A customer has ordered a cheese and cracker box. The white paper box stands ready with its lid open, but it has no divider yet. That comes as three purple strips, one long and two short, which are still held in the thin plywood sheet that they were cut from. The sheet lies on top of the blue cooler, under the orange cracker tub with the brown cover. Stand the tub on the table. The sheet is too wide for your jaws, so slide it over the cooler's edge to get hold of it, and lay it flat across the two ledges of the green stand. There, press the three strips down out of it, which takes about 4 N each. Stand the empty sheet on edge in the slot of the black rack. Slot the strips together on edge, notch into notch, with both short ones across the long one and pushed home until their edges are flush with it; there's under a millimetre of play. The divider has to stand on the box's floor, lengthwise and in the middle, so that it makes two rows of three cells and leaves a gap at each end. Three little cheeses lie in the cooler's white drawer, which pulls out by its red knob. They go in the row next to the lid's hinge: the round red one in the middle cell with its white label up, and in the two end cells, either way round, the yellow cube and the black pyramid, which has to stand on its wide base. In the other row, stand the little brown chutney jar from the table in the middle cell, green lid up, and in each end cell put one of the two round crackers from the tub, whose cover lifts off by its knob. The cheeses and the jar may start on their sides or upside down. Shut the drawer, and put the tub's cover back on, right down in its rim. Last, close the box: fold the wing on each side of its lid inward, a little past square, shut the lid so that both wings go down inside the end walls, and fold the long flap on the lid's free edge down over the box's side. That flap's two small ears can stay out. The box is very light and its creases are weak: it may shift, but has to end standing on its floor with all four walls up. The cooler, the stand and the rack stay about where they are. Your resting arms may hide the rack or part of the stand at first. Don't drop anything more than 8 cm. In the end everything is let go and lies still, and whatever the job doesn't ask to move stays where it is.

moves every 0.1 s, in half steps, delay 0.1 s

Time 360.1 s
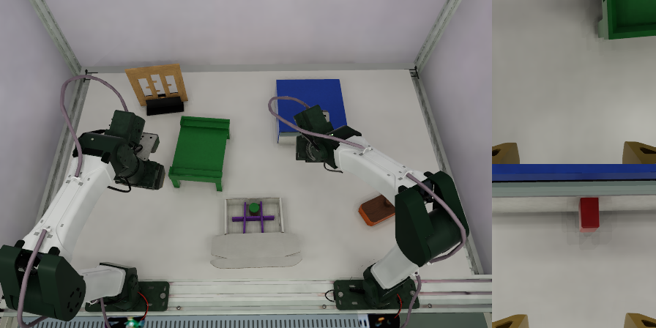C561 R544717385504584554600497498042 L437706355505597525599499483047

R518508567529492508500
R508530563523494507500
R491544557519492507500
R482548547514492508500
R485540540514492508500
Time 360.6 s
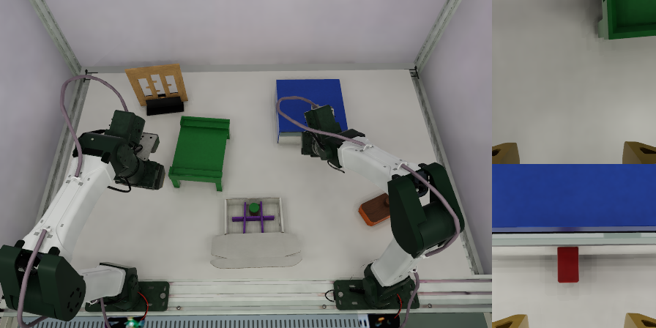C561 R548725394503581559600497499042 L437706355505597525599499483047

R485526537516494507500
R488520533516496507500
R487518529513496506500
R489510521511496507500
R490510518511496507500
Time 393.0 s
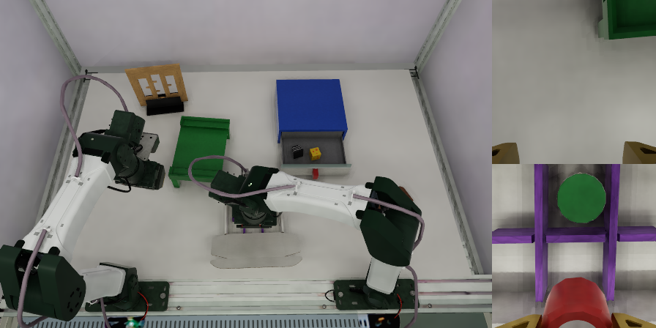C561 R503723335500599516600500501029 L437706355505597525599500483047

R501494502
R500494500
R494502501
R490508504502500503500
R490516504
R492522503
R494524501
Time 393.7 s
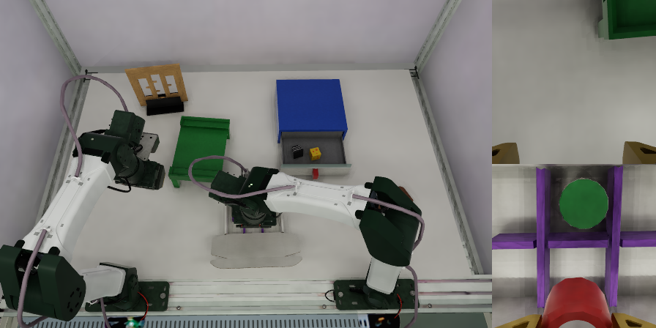C561 R502724335499599517600501500029 L437706355505597525599500483047

R494524501
R494522501
R496522500
R499520498
R501522497498500497500
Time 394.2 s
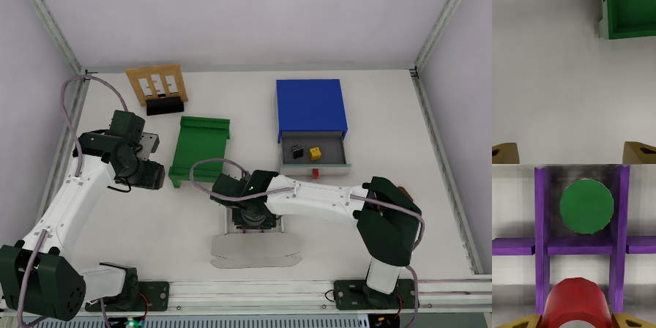C561 R502727335498598518600502500029 L437706355505597525599500483047

R502522496
R499516498
R499516498
R499512498
R499512498
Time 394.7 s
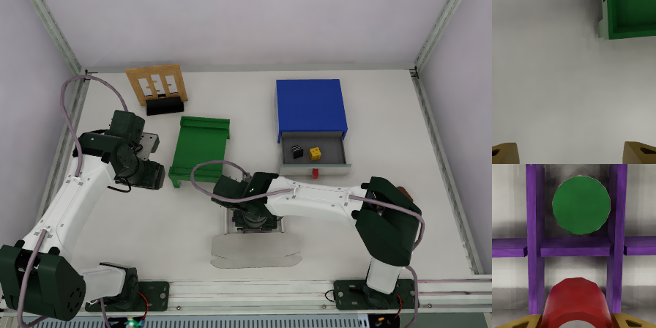C561 R503728335498598518600502500029 L437706355505597525599500483047

R499512498
R499512498
R499512498
R499512498
R499512498
R499510498
R499504498
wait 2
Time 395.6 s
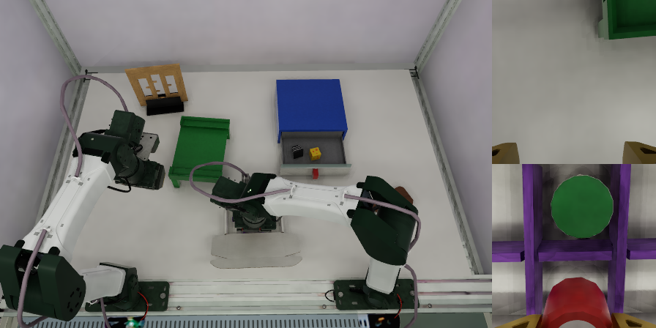C561 R503729335499599517600501500029 L437706355505597525599500483047

hold
R497502499
R496504500
R494506501501500502500
R492508503502500503500
R496512500
R501516497500498500500
R503516498
R502516496499498498500
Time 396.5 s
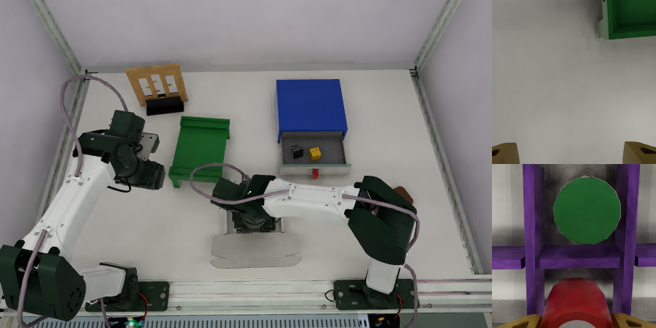C561 R502732335499599517600501500029 L437706355505597525599500483047

R502512496
R501508497
R501504497
hold
hold
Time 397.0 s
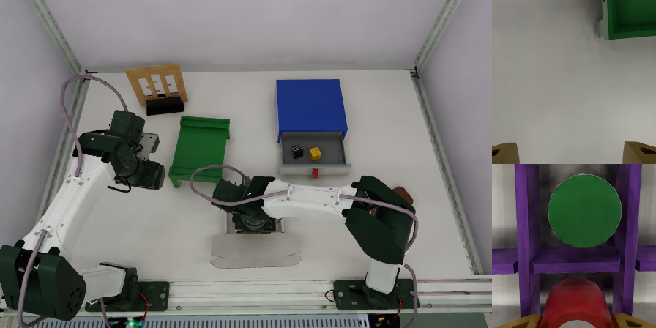C561 R503733335499599517600501500029 L437706355505597525599500483047

hold
R501502497499498498514
R501502497499498498509
R501502497499498498505
R501500497
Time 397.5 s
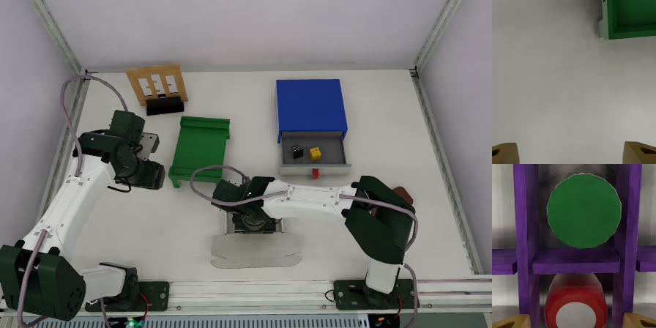C561 R503733335499599517600501500038 L437706355505597525599500483047

hold
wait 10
R500490500
R500480500
R498472501
R495464503
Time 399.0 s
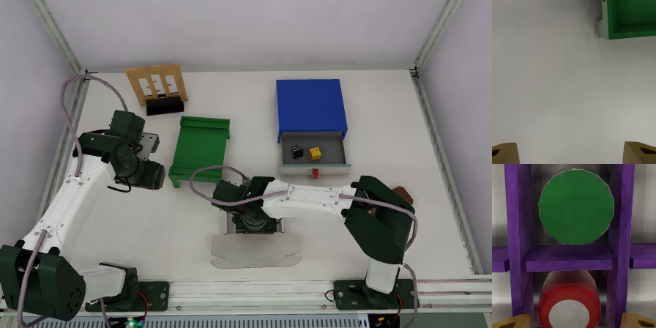C561 R503733335501599516600499500038 L437706355505597525599500483047

R495432503509500504500
R497402502517500504500
R518384524521498503500
R535376544523496507500
R555404562519496505500
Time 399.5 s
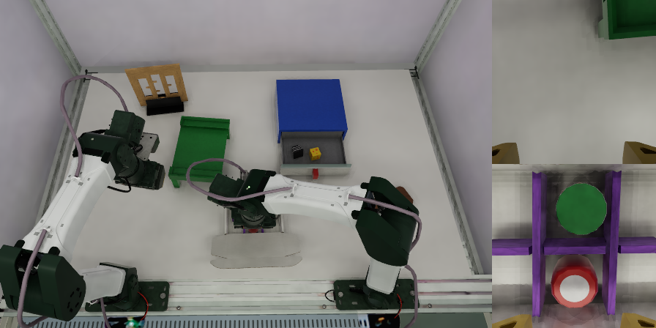C561 R503720337500598522600500502038 L437706355505597525599500483047

R568438576514494503500
R570462579510492501500
R547474553508490502500
R544478548508486502500
R544480553508486505500
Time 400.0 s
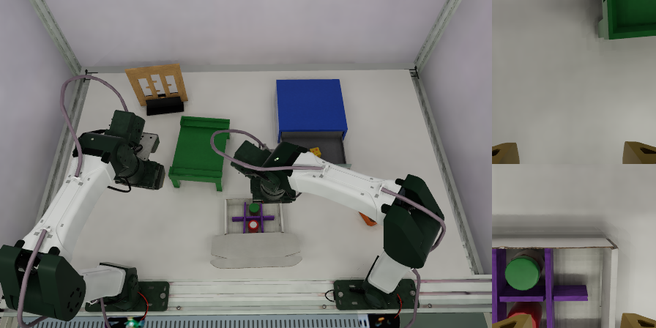C561 R515714349501597525600498504038 L437706355505597525599500483047

R554478568509486506500
R538478554508490509500
R529476550507486512500
R528478553507484512500
R538476566508484514500
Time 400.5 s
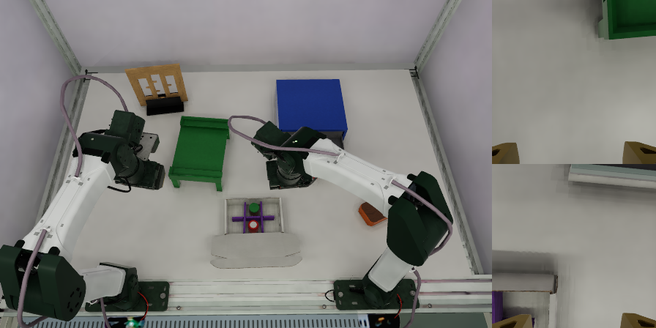C561 R526714360503597525599495509038 L437706355505597525599500483047

R527476554508488514500
R520474556509486515500
R521472560509484515500
R531470577511486514500
R519470566513488513500
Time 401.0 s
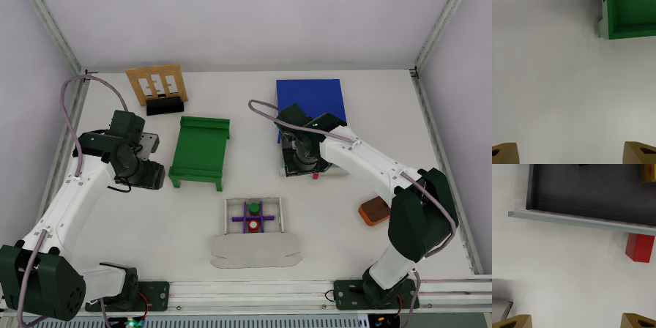C561 R537713369501597524599495513038 L437706355505597525599500483047

R513474570513486513500
R516480572510484513500
R530478587510486513500
R520478570511490514500
R513490563507488512500
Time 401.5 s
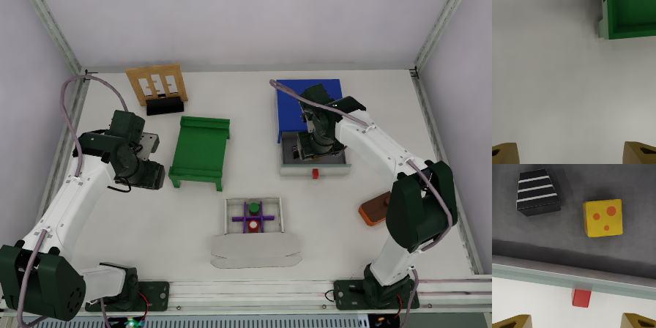C561 R546712381500597525599496517038 L437706355505597525599500483047

R506502555505486511500
R509508560502488511500
R510504550502492511500
R498502539502492511500
R488504526502494511500
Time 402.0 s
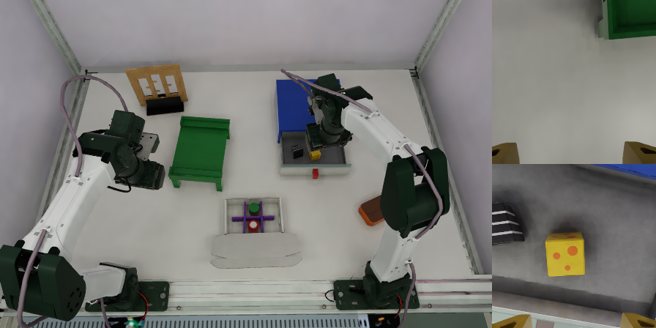C561 R550716387499598521598496522038 L437706355505597525599500483047

R486508518501496509500
R487508517498498508500
R487506517500500507500
R487506517501500509500
R488504515501500509500
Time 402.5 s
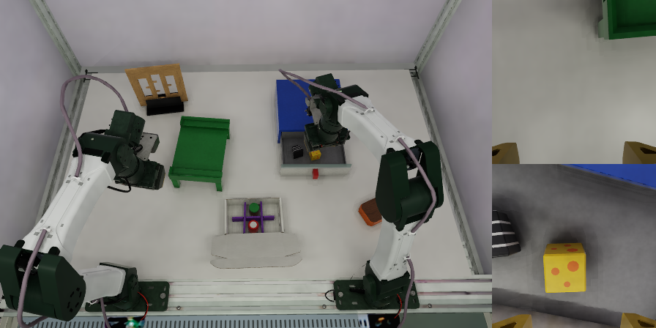C561 R550720388499599517597496523038 L437706355505597525599500483047

R490504514501500509500
R488500515501500509500
R489496516502500511500
R489490516504500510500
R490488514504500510500
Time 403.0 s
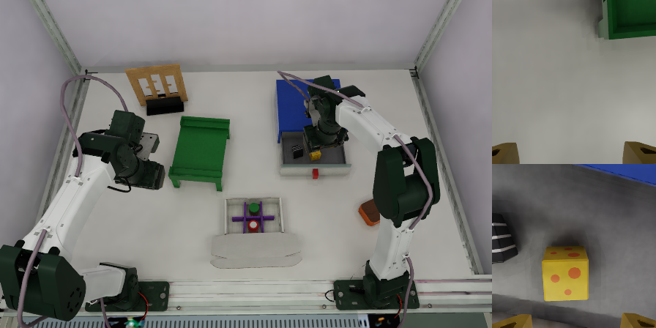C561 R550722388500599515597497524038 L437706355505597525599500483047

R491488512504500510500
R491490512504500510500
R491490512504500510500
R491490512504502510500
R491490512504502510500
R491490512504502510500
R491490512504502510500
R491490512504502510500
R491490512504502510500
R493490511505502508500
R494494509503500505500
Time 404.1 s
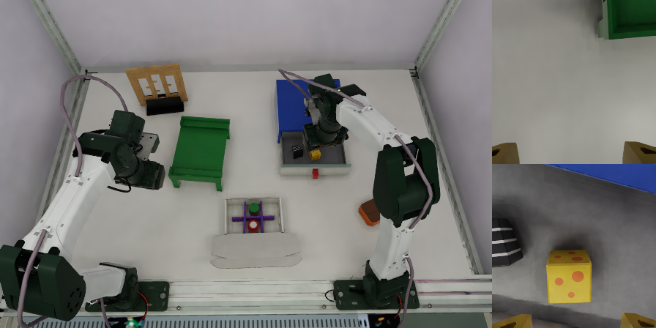C561 R549721389497599516597499524038 L437706355505597525599500483047

R494496506
R496496505
R497496507
R497498507
R497496507
R497498507
R497496507
R497498507
R497498507
R496498505
R496506505
R495516503
R496524500502498503500
R494534499501496502500
R496540498
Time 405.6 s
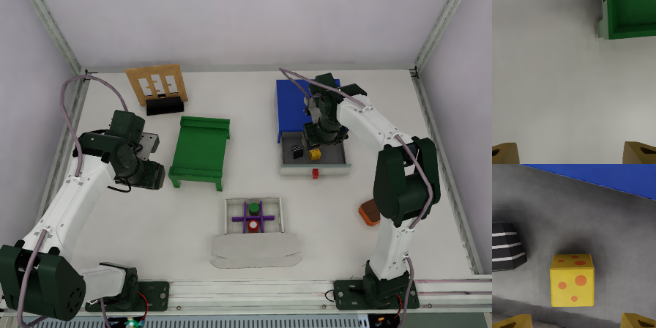C561 R549722389496599516597500524038 L437706355505597525599500483047

R497540499
R497530502
R497528502
R497528502
R497530499
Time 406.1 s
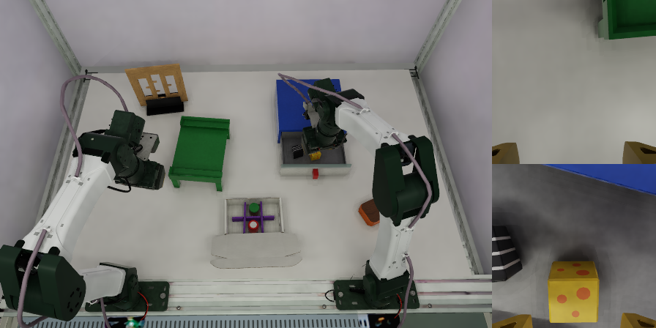C561 R548726389496599516597500524038 L437706355505597525599500483047

R496532498
R497532499
R497530499
R497526499
R497520499
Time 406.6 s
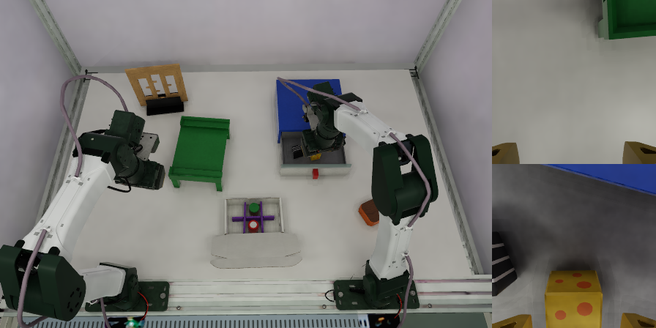C561 R549729389496599516597500524038 L437706355505597525599500483047

R496516498
R498516497
R498516497
R500516496
R499516494
R499516494
R499516494
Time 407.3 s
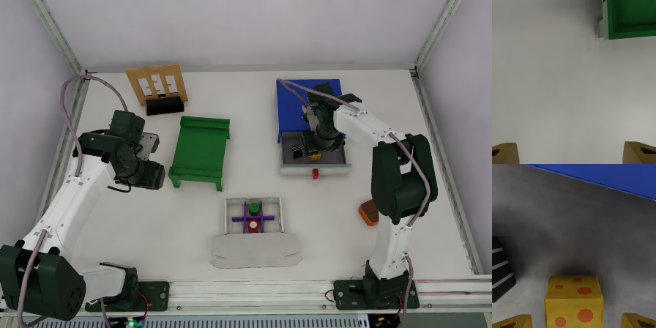C561 R548729389496599516597500525038 L437706355505597525599500483047

R498514497
R498514497
R498510497
R497508499
R498508497
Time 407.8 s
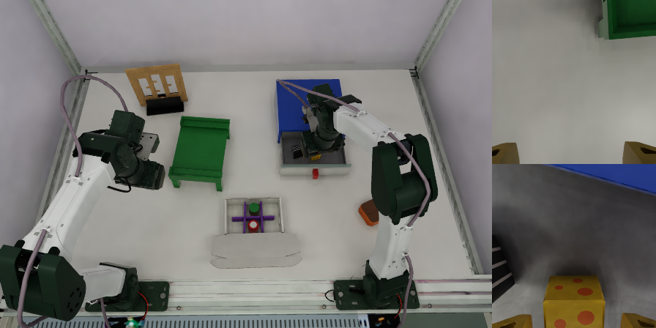C561 R548730389496599516597500525038 L437706355505597525599500483047

R498508497
R498508497
R498508497
R498508497
R498508497
R499506498
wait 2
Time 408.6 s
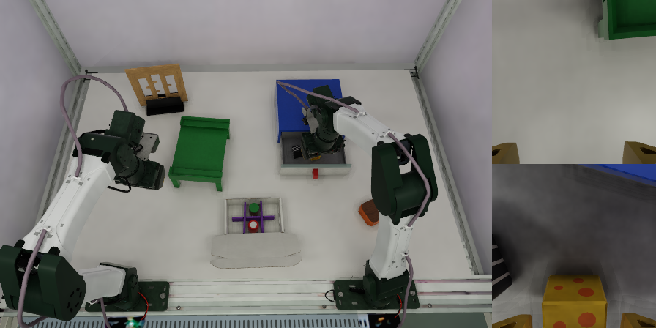C561 R549731389496599516597500525038 L437706355505597525599500483047

hold
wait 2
R499500498500500500495
R499500498500500500495
R499500498500500500490
R498500501500500500490
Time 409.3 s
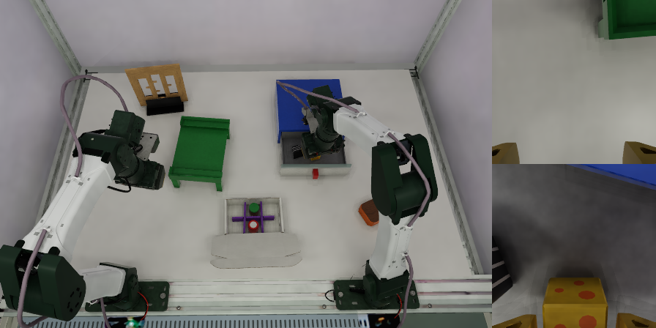C561 R548731389496599516597500525031 L437706355505597525599500483047

R498498501500500500490
R498498501500500500490
R498498501500500500495
R498498501500500500495
R498498501500500500495
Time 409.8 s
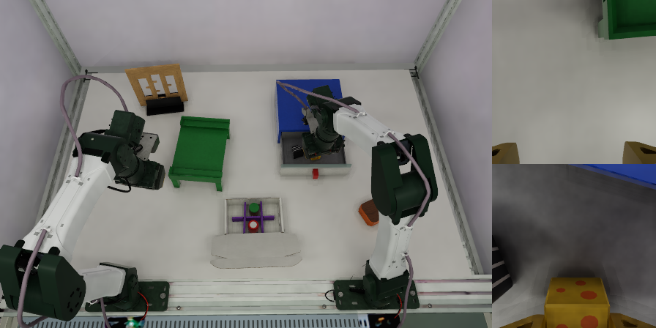C561 R548731389496599516597500525026 L437706355505597525599500483047

R498498501500500500505
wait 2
R500480500
R500462500503500501500
R498420501509500504500
R498384501517500504500
R476366480520502506500
R456362459523506507500
